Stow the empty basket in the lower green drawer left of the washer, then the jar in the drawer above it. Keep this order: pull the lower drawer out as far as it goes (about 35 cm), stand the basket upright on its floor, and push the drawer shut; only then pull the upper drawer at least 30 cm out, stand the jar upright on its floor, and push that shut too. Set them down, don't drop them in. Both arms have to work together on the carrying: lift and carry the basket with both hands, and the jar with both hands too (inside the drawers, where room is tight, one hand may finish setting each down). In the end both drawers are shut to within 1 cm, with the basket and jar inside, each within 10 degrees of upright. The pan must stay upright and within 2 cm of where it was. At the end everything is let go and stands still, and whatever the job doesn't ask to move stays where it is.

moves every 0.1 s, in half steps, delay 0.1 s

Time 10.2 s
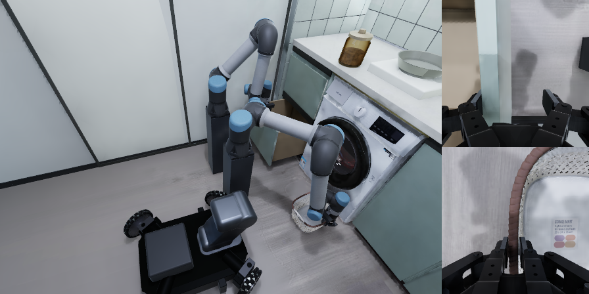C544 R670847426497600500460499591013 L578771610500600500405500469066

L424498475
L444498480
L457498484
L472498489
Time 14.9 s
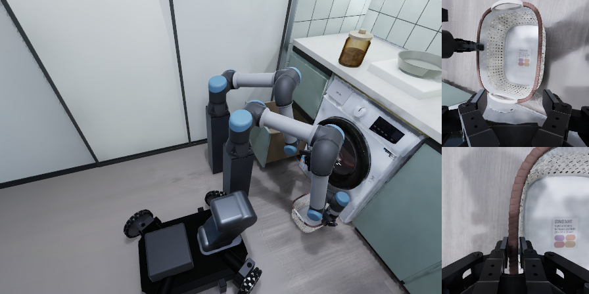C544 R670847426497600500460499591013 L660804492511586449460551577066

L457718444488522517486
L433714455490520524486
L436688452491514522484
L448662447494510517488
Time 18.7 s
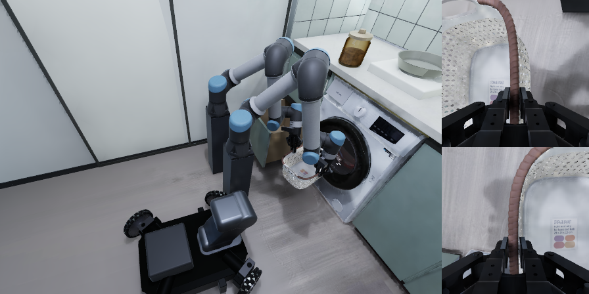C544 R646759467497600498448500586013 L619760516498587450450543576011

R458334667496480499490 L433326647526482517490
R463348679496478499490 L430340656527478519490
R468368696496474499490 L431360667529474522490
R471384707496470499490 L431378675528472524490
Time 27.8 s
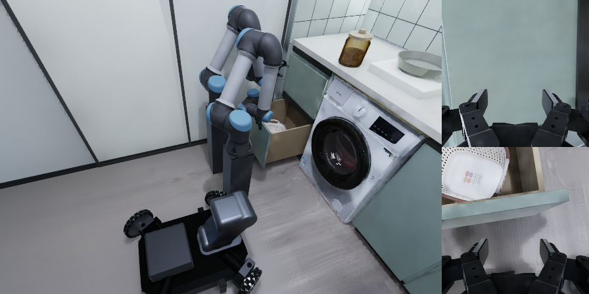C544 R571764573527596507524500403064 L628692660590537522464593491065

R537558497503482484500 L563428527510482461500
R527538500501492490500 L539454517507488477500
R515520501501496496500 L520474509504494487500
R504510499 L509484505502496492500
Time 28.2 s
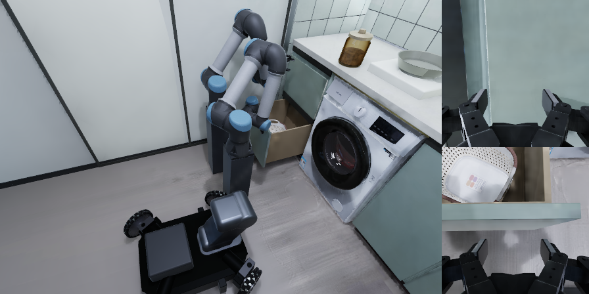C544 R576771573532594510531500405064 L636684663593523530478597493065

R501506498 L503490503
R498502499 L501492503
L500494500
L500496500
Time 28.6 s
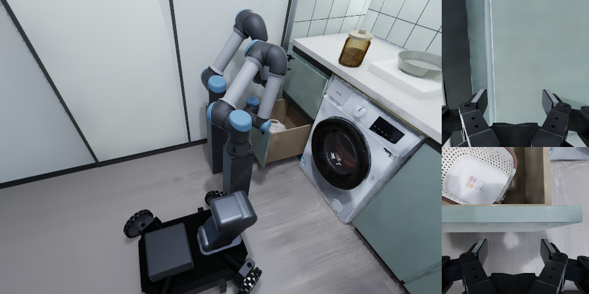C544 R576772573532594511531500405064 L636683664593521531480598493065

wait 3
R506502502
R513504504
R521504507
R527504509
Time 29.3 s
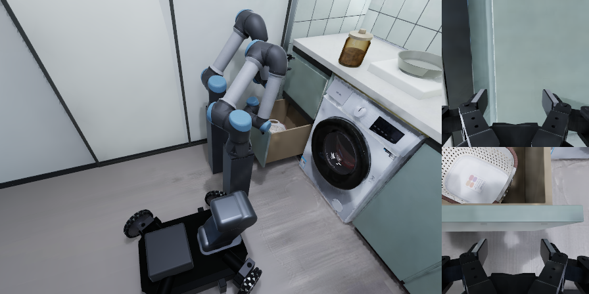C544 R577772573532594511531500405064 L636683664593520531481598493065

R530502510501500498500
R532502511501500496500
R536502512502500494500
R542502514502500492500
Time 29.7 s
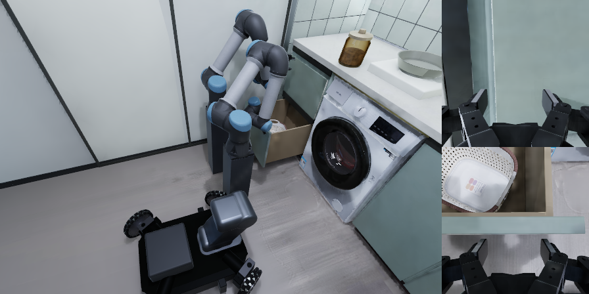C544 R580772574533594511531500405064 L636683664593521531480598493065

R551502517504500489500
R563502520504500487500
R582502527507500479500
R597502532509500473500
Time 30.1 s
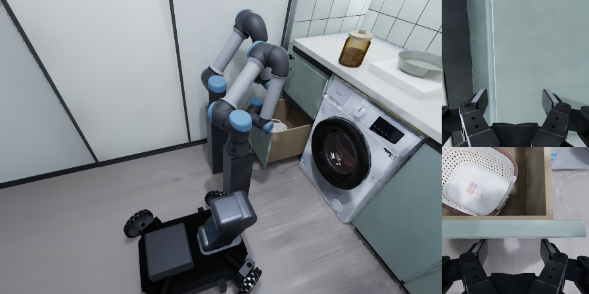C544 R586772576537592512532500405064 L636683664593521531480598493065

R624502540512500464500
R645504547514500456500
R660504552517502449500
R672504554518502445500
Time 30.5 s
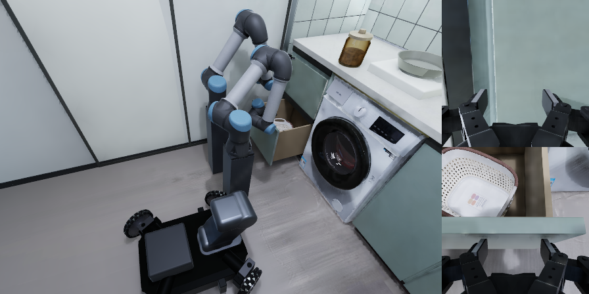C544 R600773581550585517532500405064 L636683664593521531480598493065

R676504555519502443500 L521504507
R678504556519500443500 L542506514
R678504556519500443500 L555508518
R678504556519500443500 L561512520
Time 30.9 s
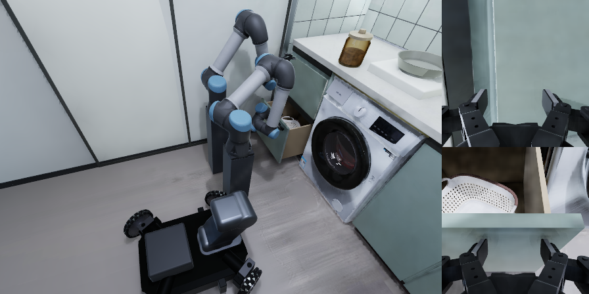C544 R621774588568570523532500405064 L639683664593520531481598494065

R678502556519500443500 L555512518
R678502556519502443500 L549512516
R671502551517502447500 L540514513
R661502548517502449500 L535516509
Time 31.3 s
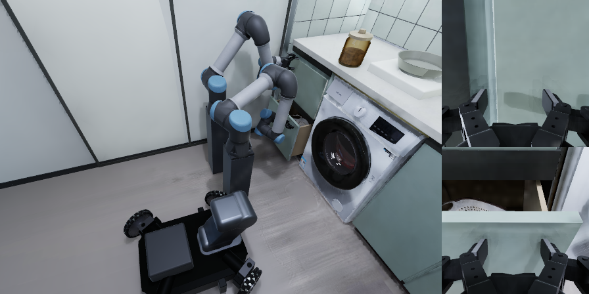C544 R643774595582550527532500405064 L645683667593520531481598494065

R638502541514500458500 L525518506
R617500534511500466500 L518520504
R591500525507500477500 L512522502
R572500519504500487500 L508522501
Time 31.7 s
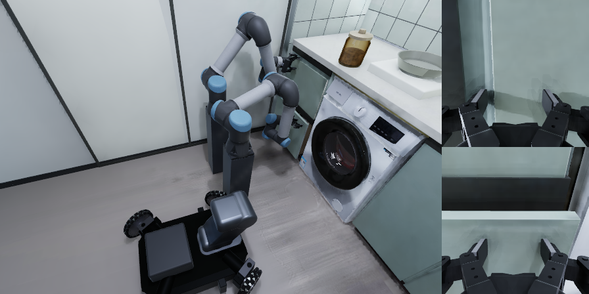C544 R659774600589535530532500405064 L647684667593520531481598494065

R554500513502500492500 L506522500
R541502511 L504522499
R527502507 L504520499
R518502504 L504518499
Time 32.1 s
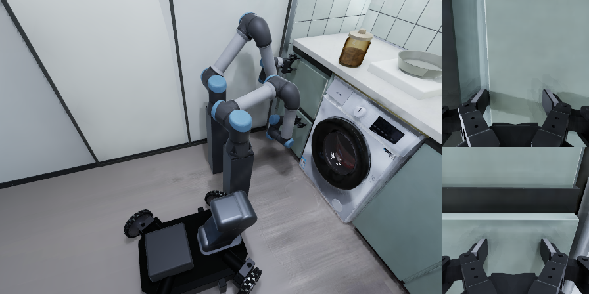C544 R665774602590532530532500405064 L648686668593520531481598494065

R510502501 L504516499
R506502500 L504514499
R503502499 L504514499
L504514499
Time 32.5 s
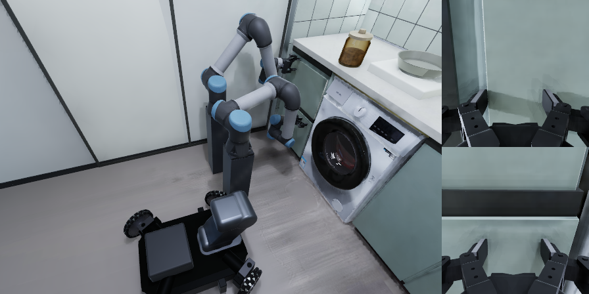C544 R666774603590531530532500405064 L648686668593520531481598494065

L503514499
L503514499
L503514499
R480502489 L497516497
R462502481 L489520494
R426498463 L478520491498500508500
R393494446 L468518488496500511500
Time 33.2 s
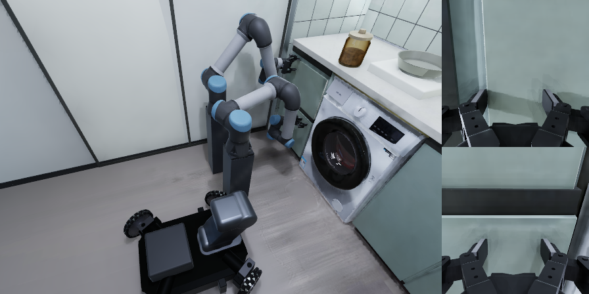C544 R664775601590531530532500405064 L647686667593519531482598494065

R386466417498494506500 L451518482493500521500
R390438391497490510500 L438516478491500529500
R409410367494484513500 L425516473488502536500
R426390352493480515500 L417514471487502540500
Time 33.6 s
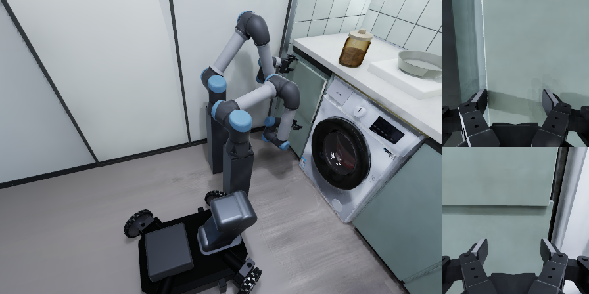C544 R651771591588534532534500406064 L641686665591527531475596492065

R441370351493476515500 L432498476487502540500
R451354352493474515500 L449482481487500540500
R464336366494472513500 L476476490485500548500
R472324379494472513500 L499470497482500555500
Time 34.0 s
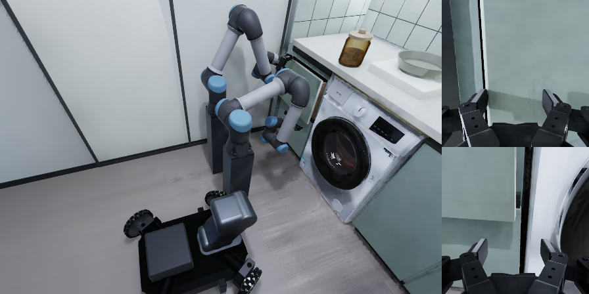C544 R645757573582541539543499410064 L634685663586543528459590487065

R480312399495472509500 L518482504480500563500
R489304412496472507500 L527492507478500567500
R494298427494470504500 L522510505478500567500
R500294437495470503500 L514524502478500567500
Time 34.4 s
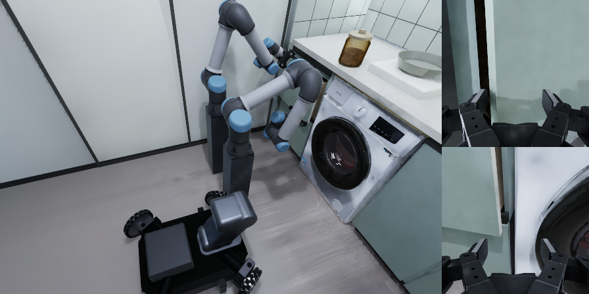C544 R644734561576545547554499416064 L636683664572566524437575479065

R504290449496470501500 L503526499480500563500
R506288456497472501500 L493524496481500559500
R509288465498472499495 L483512493482500555500
R510288470498472499495 L474508489483500553500
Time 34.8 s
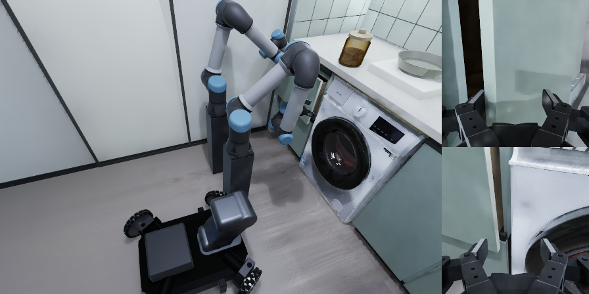C544 R646710555569547555564498423064 L636686664552583517421555474065

R515288473498472499494 L461500485483500553500
R516288476498472499490 L449494481483500553500
R522288478498470499500 L428490475482500555500
R527288481498468499500 L409488468482500555500
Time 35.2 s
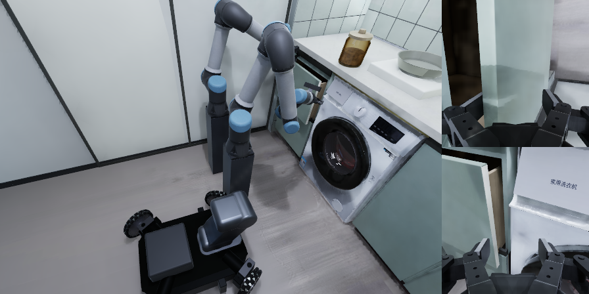C544 R649685551562547563572497431058 L631686662533594511411535470065

R535290482496466499500 L381486459482500555500
R541290484496466499500 L360486452483500553500
R549292484496464499500 L337488445485500546500
R557294487496462501500 L322490440488500538500
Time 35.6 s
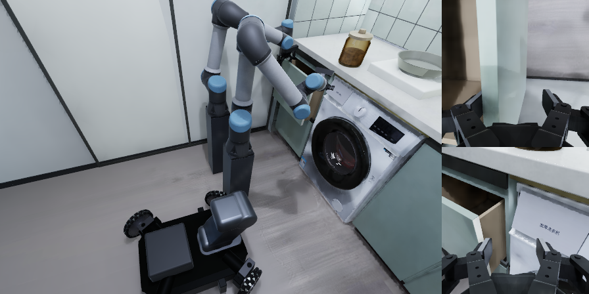C544 R655660549552548570581496442054 L617684657512599504406512469065

R569298489495458503500 L310494436491500527500
R577302489493456502500 L304498436494500517500
R591310492492452504500 L304502436496500511500
R602318495492450506500 L306504437498500506500
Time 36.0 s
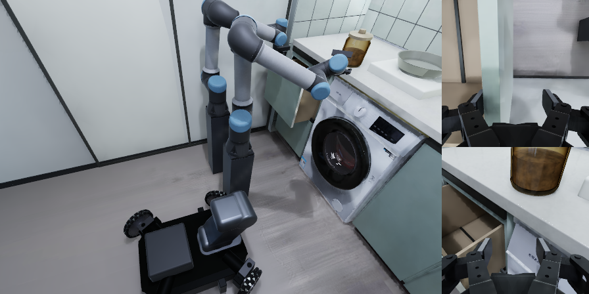C544 R664637547539551577590496457054 L595683650502600500405502468065

R614328497491448508500 L319506441
R622336500489446509500 L333506446
R620350501489448509500 L357506454
R617362502489448507500 L378506460
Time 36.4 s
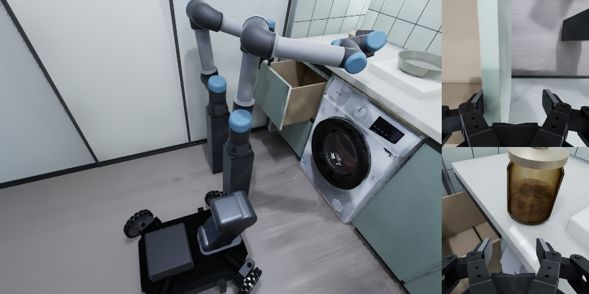C544 R680616546520555581597497477054 L574683643501600500405501468065

R596388504491456508500 L407506470
R577410504494464506500 L430504477
R549442505496476505500 L454504487
R528468505497484503500 L473504493
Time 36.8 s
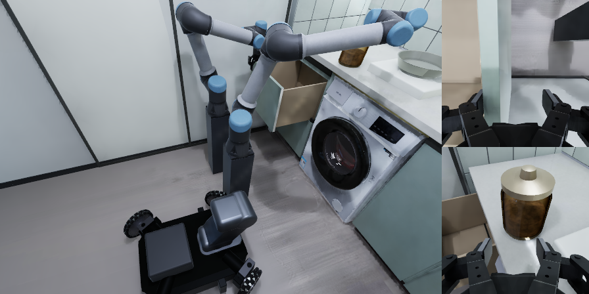C544 R692602546505558581600499495054 L563683639501600500405501469065

R513486506497492501500 L484504497
R504496506 L492502499
R501500504 L494502498
R499502504 L496502499
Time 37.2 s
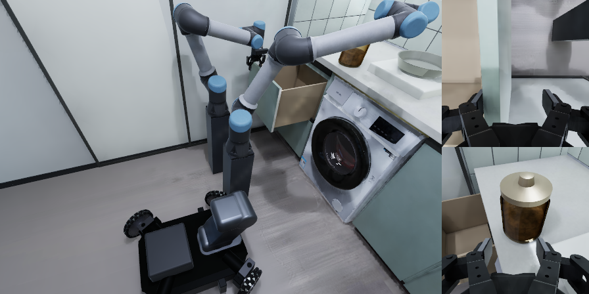C544 R693600546502559581600500498054 L562683639501600500405501469065

R499502504 L496502499
R497502503
hold
hold
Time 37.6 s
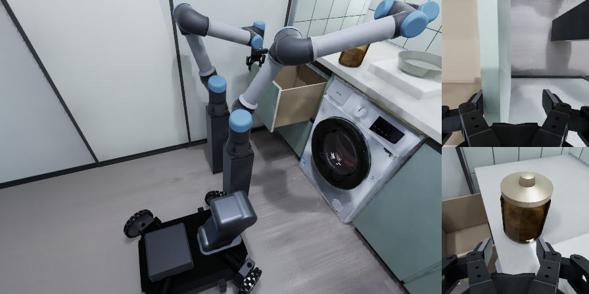C544 R693600547501559581600500498054 L561683639500600500405500469065

hold
hold
hold
R499498502 L515482507
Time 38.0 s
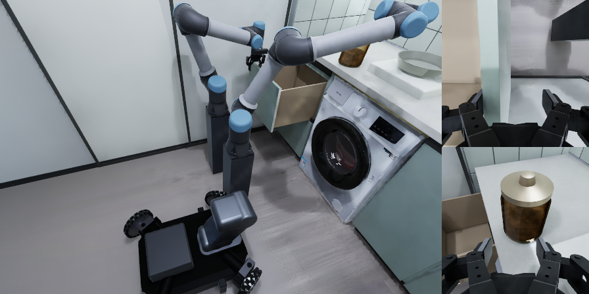C544 R693601547501559581600500498054 L561683639500600500405500468065

R501498504 L530464512
R502500507 L537418508
R504500508 L541374505497498497500
R505502510 L549332486492490493500
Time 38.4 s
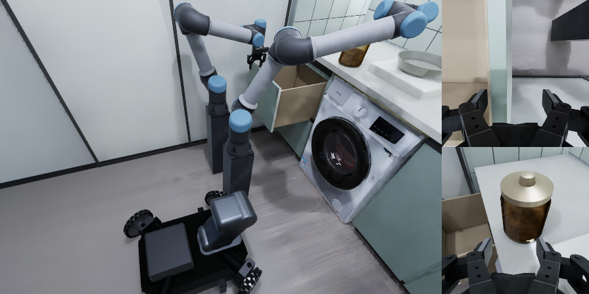C544 R693601547502559581600500498054 L564678640500600500405500468065

R505504512 L555304472487484487500
R506506513 L562284457484478484500
R508508515 L567272448483474482500
R509508518502500501496 L571266443481474479500
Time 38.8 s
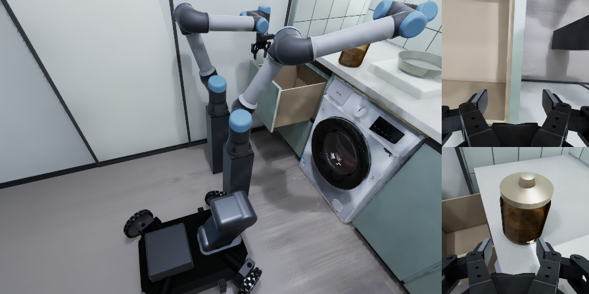C544 R693600549502559580600500498054 L570655637504600494408502461065

R511510518 L572264441480472479500
R512512521502500501495 L572264441480472479500
R512514521 L572264441478472478500
R513514523 L572264439477472480500
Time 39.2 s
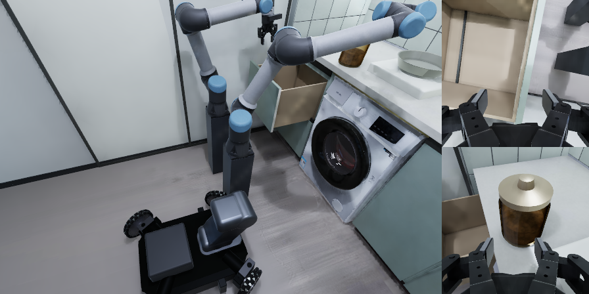C544 R694601551502559581600499498050 L579627630514598488414506450065

R513516525 L572264439477472480500
R514516528 L577266439477472480500
R514516528 L580268440479472481500
R515518530 L592274437478470478500
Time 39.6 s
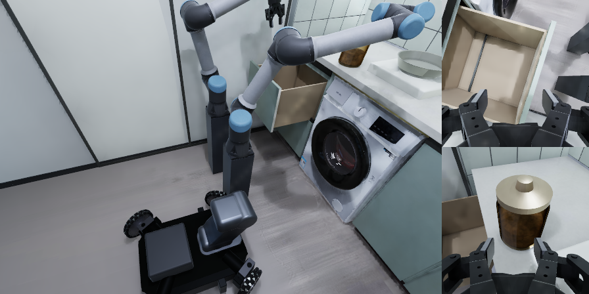C544 R695602554502559581600499498049 L587599623523595481421507439065

R515518530 L601278436478470478500
R515518530 L621292432476468477500
R515518530 L639306429476468477500
R516518528 L668340428474468477505
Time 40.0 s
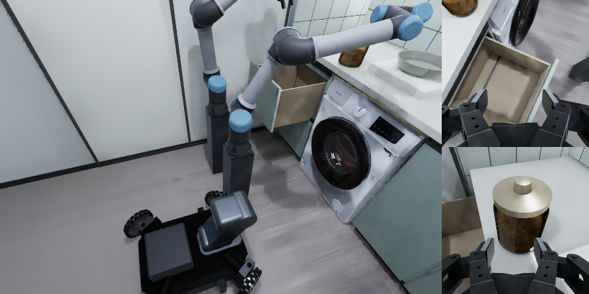C544 R697603557502559581600499498049 L600573616535591476430508429065

R516516528 L692370428474468477505
R515516526 L711422432476470477505
R515514526 L727464437477472480505
R513512523 L731514443480476483500
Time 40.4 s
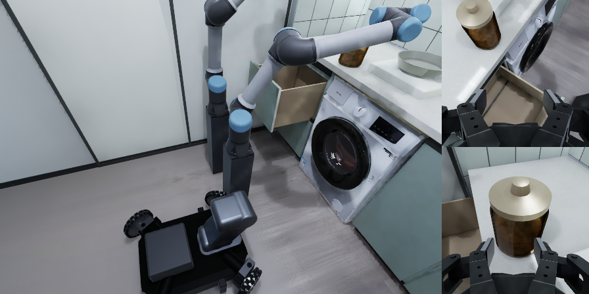C544 R698605560502559581600500498049 L622560608546585473442506419070

R513512523 L733550449484480484500
R512510521 L729580455487482487500
R510510520 L725602460489484488500
R512508516 L722616463489486490500
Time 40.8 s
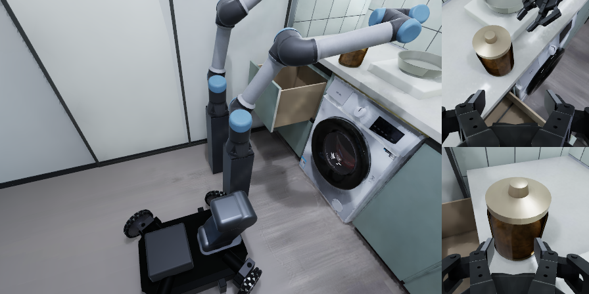C544 R699606563502559581600500498049 L649566603553580472449504414070

R510508514 L720624464489488490500
R508506513 L715624467490488491500
R509506511 L708624467490488492500
R509506511 L680608470492490493500
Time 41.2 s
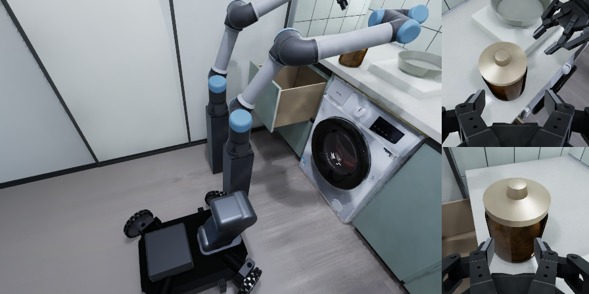C544 R700606565502559581600500498049 L675580599558577472454501411070

R509506511 L653590474494492494500
R508506509 L605562481496494494500
R506504506 L568538486
R505504504 L539520490
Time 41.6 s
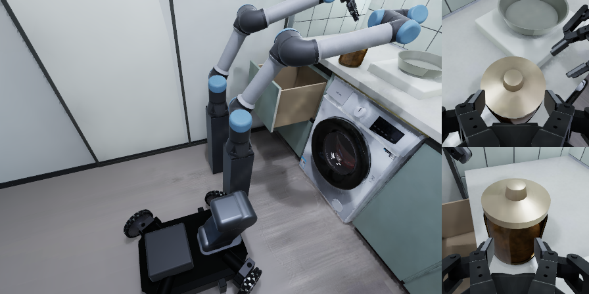C544 R700607566502559581600500498049 L691591597560575472458500409070

R506504502 L521510492
R506502502 L515504494
R504502501 L510500495
L508500496
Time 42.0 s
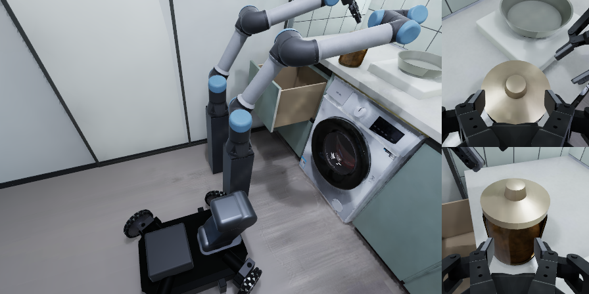C544 R700607566502559581600500498049 L694592597561574472458500409070

L505498497
hold
hold
hold
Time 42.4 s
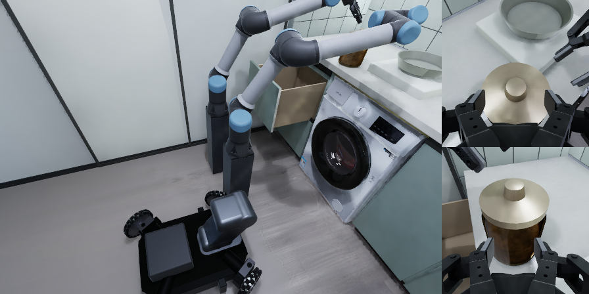C544 R701607566502559581600500498049 L694592596561574472458500409070

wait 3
R501508504499500502493 L509518492
R499518508500500500493 L521534486
R500530519500500500488 L534552479
R502544526500500500488 L545564477
